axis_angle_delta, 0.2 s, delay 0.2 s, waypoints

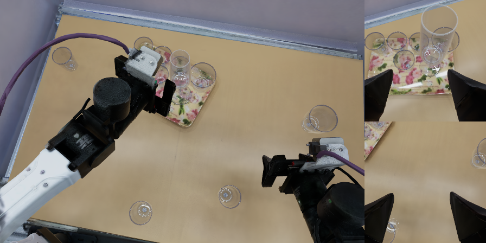R 324 -240 208, 84 17 -52, 20 -98 -1, 83. L 458 87 222, 87 -31 -38, -34 -94 0, 82. Camera 234 -11 757, 24 4 -97, 16 -99 0

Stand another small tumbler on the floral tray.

right position: 0.0 0.0 -0.1; rotation: -0.05 -0.66 0.75 0.5; gripper: 8.3
left position: 1.0 6.2 -1.0; rotation: 0.04 0.48 0.88 5.2; gripper: 8.3
